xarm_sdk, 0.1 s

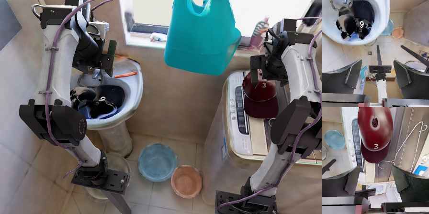R 406 -301 710, 43 -16 -89, 6 -98 21, 87. L 274 309 789, 44 -1 -90, -1 -100 1, 87. Camera -200 -7 1288, 58 12 -80, 19 -98 0
right.set_servo_cartesian([405.9, -300.9, 709.6, 167.0, -24.4, 9.1])
right.set_gripper_position(850)
left.set_servo_cartesian([273.7, 308.6, 789.3, 179.2, -26.0, 0.1])
left.set_gripper_position(850)

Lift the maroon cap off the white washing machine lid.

right.set_servo_cartesian([423.4, -301.8, 707.1, 164.6, -25.7, 8.6])
